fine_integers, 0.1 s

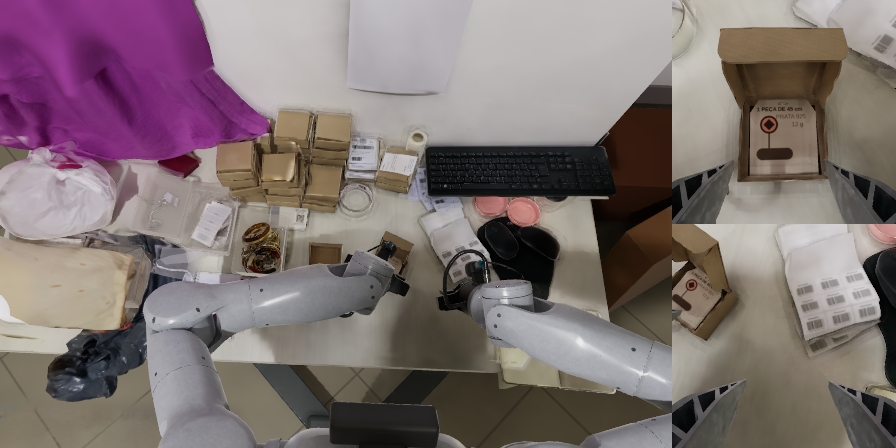R 340 -198 132, 37 7 -93, 18 -98 -1, 55. L 393 -39 69, 37 -18 -91, -44 -90 0, 60. Camera 48 53 1190, 38 1 -93, 4 -100 1
33966,-19819,13176,-30306,-2789,-5920,5484,39298,-3910,6906,29038,-6792,6230,6011

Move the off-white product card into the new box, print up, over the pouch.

32839,-20969,13052,-30136,-3435,-6027,5364,39298,-4330,6707,29031,-6741,6214,6050
